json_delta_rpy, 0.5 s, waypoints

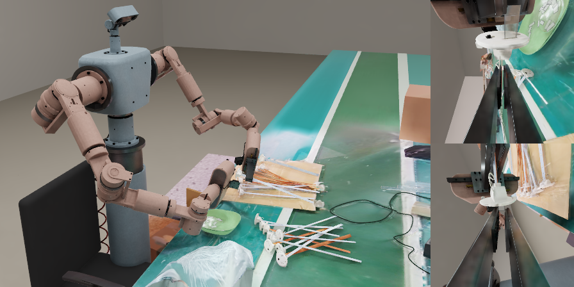R 482 -61 158, -2 100 -5, -30 -6 -95, 7. L 552 -62 143, 22 -93 -29, -24 24 -94, 2. Camera 978 -1621 863, -32 88 -34, 94 34 0

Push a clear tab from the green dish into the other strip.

{"right": {"position": {"x": 5.1, "y": -1.9, "z": -1.0}, "rotation": {"roll": -0.6, "pitch": -0.3, "yaw": -0.8}, "grip": 0.30}, "left": {"position": {"x": -3.0, "y": -1.4, "z": 0.1}, "rotation": {"roll": -0.1, "pitch": 0.3, "yaw": -0.6}, "grip": 0.00}}
